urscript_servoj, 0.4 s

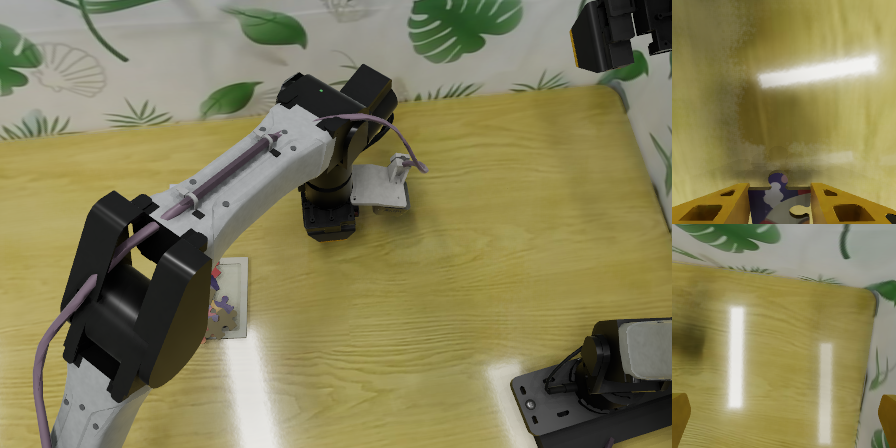R joints -14 78 97 -83 -6 -11, 279 -361 312, 45 0 -89, -2 -100 -1, 94. L joints -51 139 118 -68 0 49, 299 -60 38, 1 -2 -100, -98 18 -2, 29. Camera -14 23 753, 38 -11 -92, -28 -96 0
servoj([-0.2385, 1.3592, 1.6908, -1.4499, -0.0971, -0.1893]) # right
rq_move(0) # right
servoj([-0.8940, 2.4202, 2.0653, -1.1912, 0.0071, 0.8604]) # left
rq_move(177) # left

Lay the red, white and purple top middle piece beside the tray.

servoj([-0.8943, 2.4292, 2.0439, -1.1811, 0.0147, 0.8648]) # left
rq_move(186) # left
